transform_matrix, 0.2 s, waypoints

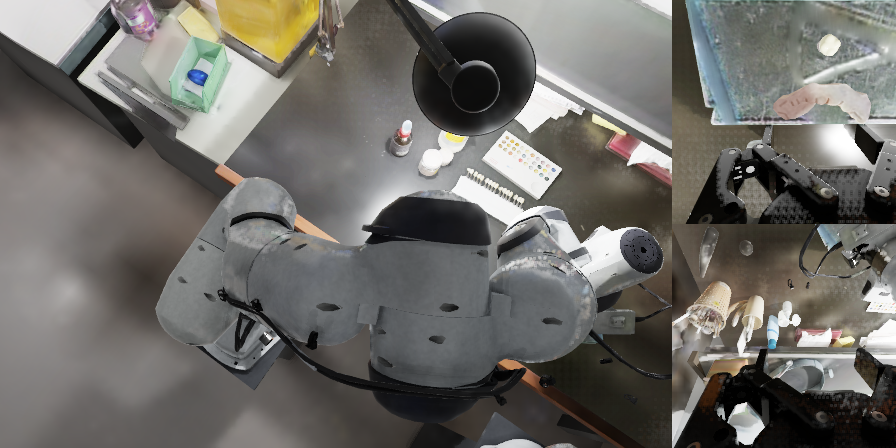R 349 -358 578, 48 -1 -88, 0 100 -1, 88. L 348 -172 184, 0 0 -100, -59 81 0, 84. Camera -41 91 1206, 24 17 -96, 57 -82 0
right matrix: -0.878 -0.003 0.479 0.349 -0.008 1.000 -0.009 -0.358 -0.479 -0.012 -0.878 0.578; gripper: 0.088
left matrix: -0.810 -0.587 0.003 0.348 -0.587 0.810 0.004 -0.172 -0.004 0.001 -1.000 0.184; gripper: 0.084

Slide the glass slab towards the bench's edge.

left matrix: -0.815 -0.579 0.002 0.339 -0.579 0.815 0.004 -0.180 -0.004 0.002 -1.000 0.185
